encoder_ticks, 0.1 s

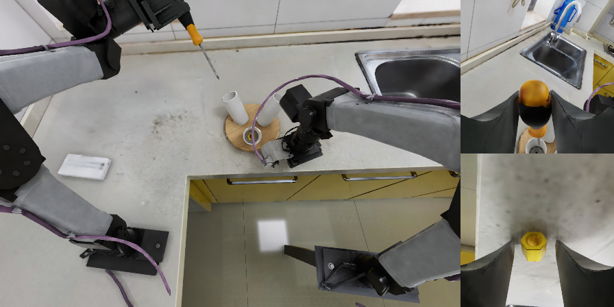R joints 31 109 70 -50 0 -87, 306 -170 15, 0 0 -100, 89 46 1, 44. L joints 2 107 77 47 57 -39, 493 174 327, 55 -82 16, -80 -45 41, 32. Camera 47 9 555, 40 8 -91, 10 -99 -5
2395,3291,2847,1473,2046,1060,44,2076,3261,2926,2580,2699,1604,32

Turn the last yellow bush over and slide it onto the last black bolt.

2394,3294,2846,1476,2046,1072,44,2076,3261,2926,2580,2699,1604,0
